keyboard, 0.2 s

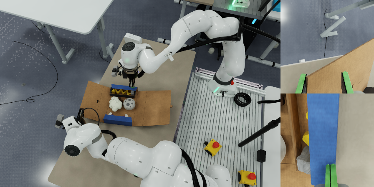R -51 1095 706, 0 100 -7, 10 7 99, 0. L -361 1090 506, -17 58 80, 30 -74 60, 45. Camera 1169, 0 86 51, 100 0 0

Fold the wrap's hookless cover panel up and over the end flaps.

L> d4 r8 s13 i1 e2 j3 x1
